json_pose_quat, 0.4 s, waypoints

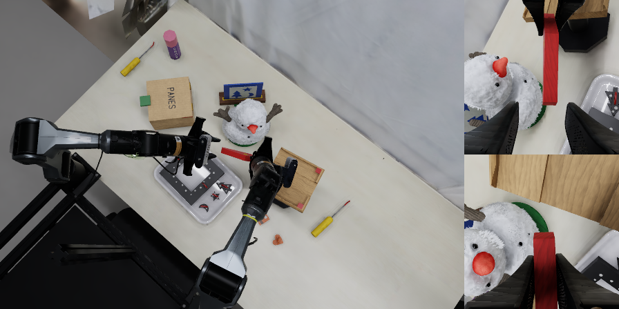R 413 -132 180, 31 31 -90, -81 -40 -42, 16. L 341 -16 231, 57 -42 -71, -81 -39 -43, 40. Camera 170 -243 1273, 18 16 -97, 67 -74 0
{"right": {"position": [0.413, -0.132, 0.180], "rotation": [0.221, -0.835, 0.501, -0.055], "gripper": 0.016}, "left": {"position": [0.341, -0.016, 0.231], "rotation": [0.005, -0.741, 0.550, -0.384], "gripper": 0.040}}

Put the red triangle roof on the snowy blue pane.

{"right": {"position": [0.412, -0.106, 0.176], "rotation": [0.231, -0.834, 0.499, -0.046], "gripper": 0.000}}
